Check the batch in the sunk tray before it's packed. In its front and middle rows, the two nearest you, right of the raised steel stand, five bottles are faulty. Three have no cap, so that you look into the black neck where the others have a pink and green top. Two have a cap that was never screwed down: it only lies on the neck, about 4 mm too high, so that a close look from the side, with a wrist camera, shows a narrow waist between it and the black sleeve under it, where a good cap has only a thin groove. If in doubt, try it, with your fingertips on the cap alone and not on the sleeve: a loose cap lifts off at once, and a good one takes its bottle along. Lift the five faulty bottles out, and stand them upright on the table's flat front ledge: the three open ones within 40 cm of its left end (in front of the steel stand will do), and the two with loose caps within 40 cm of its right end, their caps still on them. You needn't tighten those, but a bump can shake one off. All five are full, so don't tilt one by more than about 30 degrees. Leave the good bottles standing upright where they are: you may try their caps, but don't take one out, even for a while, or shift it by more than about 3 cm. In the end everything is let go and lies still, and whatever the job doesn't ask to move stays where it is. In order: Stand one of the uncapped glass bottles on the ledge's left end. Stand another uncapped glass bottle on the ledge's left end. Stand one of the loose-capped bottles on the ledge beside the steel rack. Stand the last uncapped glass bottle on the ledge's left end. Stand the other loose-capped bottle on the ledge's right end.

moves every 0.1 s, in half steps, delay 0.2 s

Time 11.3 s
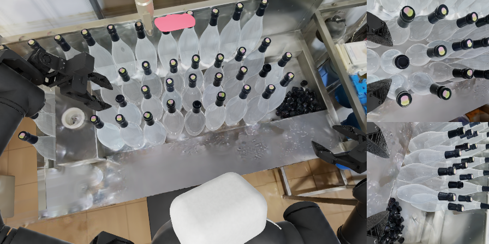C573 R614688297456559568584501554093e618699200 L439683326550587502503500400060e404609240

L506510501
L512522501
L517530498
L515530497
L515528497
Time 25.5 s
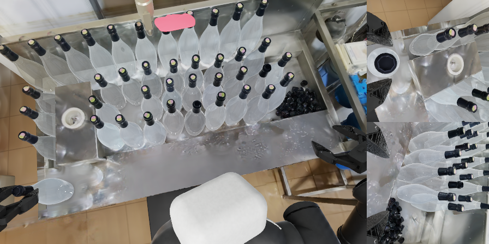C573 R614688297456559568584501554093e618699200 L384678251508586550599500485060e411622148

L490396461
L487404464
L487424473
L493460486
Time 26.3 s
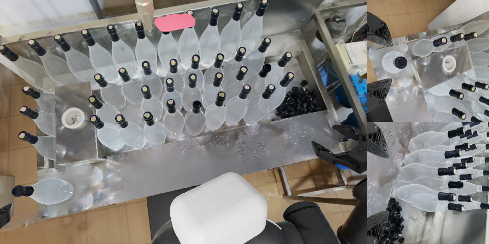C573 R614688297456559568584501554093e618699200 L382655242507586551599501486060e418614146

hold
L500496502500500502500e502494502
L500490508499502504500e505482507
L504480519498506508500e510466512
L506470530497508512500e514452519
L511462541497512516500e519438527
L520458558498516520500e523428536
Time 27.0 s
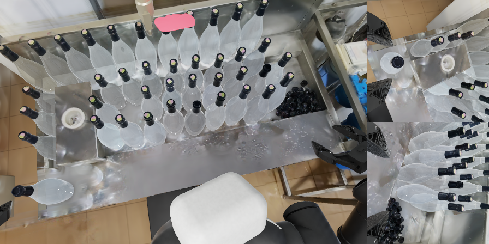C573 R614688297456559568584501554093e618699200 L384652246505587550598505482060e420607149

L531456574497520522500e526420549
L546458590495524521500e529412564
L565466608495528521500e532410579
L583480625496534520500e533412595
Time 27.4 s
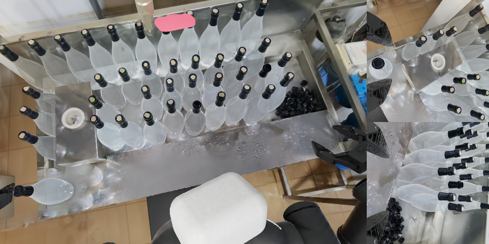C573 R614688297456559568584501554093e618699200 L389644258500587549594516470060e424595156

L606496635495538515500e534418610
L629516643494540511500e533428624
L653538642494544507500e534440634
L676560634494546501500e535454639
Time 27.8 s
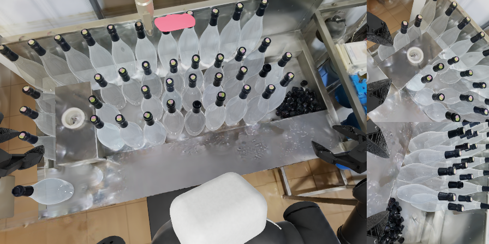C573 R614688297456559568584501554093e618699200 L411641287503588547580526446060e432578178

L691578617493544492500e535470643
L702590597493542486500e533486642
L707598574491540484500e532500636
L706598551490536479500e529510629
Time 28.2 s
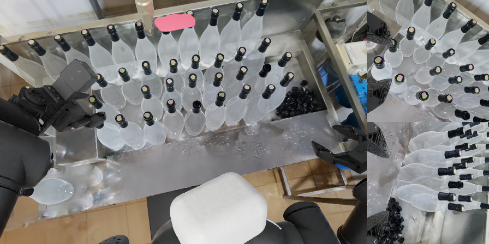C573 R614688297456559568584501554093e618699200 L444652310518589542563522425060e438570201

L698590531491532476500e528520617
L679580512491526476500e525526600
L655566501493520478500e523528585
L628552493492514480500e518526567
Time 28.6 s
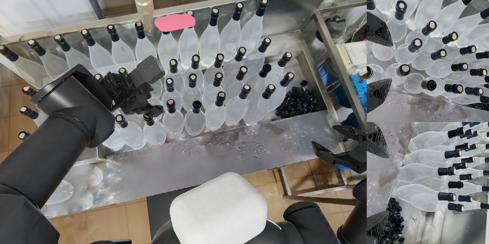C573 R614688297456559568584501554093e618699200 L488672320543585529544508411060e444573227

L594534492493510484500e514522548
L556520496496506491500e508514528
L522506501e504506511
L506500501
